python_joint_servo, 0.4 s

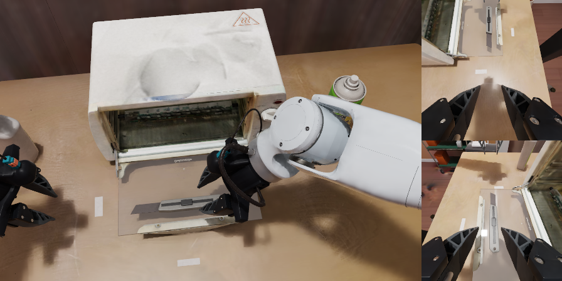R joints -14 -52 -9 -82 48 20 42, 449 -2 89, 1 63 -77, 100 -2 -1, 44. L joints 3 -31 17 -75 -32 5 -66, 453 276 114, 0 -41 -91, -100 -1 0, 43. Camera 176 18 745, 51 -6 -86, -11 -99 0
right.servo_j([-0.246, -0.914, -0.164, -1.423, 0.831, 0.345, 0.740])
right.gripper.move(0.044)
left.servo_j([0.052, -0.543, 0.298, -1.308, -0.556, 0.088, -1.151])
left.gripper.move(0.043)

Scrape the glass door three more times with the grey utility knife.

right.servo_j([-0.241, -0.743, -0.172, -1.534, 0.824, 0.314, 0.745])
left.servo_j([0.053, -0.567, 0.297, -1.348, -0.558, 0.147, -1.119])
left.gripper.move(0.044)
